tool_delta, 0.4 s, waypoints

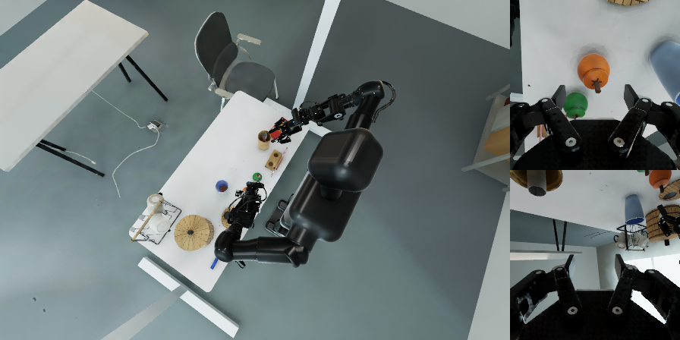R 91 1016 506, -84 51 -19, 17 -10 -98, 57. L -42 1202 234, -7 93 37, -98 -14 16, 80. Camera 1297, 0 95 30, 100 0 0

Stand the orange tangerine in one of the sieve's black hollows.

R500500500500500500501 L506494511494505518500
